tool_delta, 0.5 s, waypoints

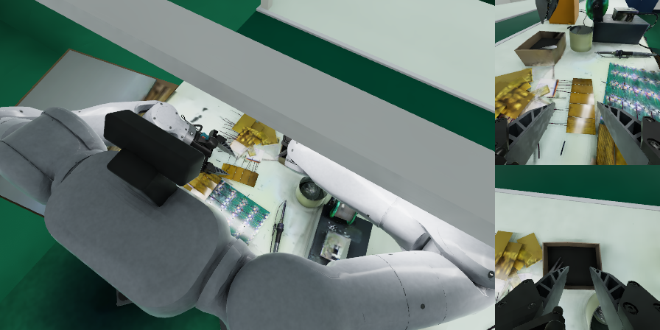R 179 716 380, 22 86 46, 91 -1 -42, 33. L -61 776 358, 72 67 -18, -24 0 -97, 67. Camera 820, 0 91 42, 100 0 0

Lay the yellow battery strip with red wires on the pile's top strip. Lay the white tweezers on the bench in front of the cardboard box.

R469430489498454543489 L506506514494497507498
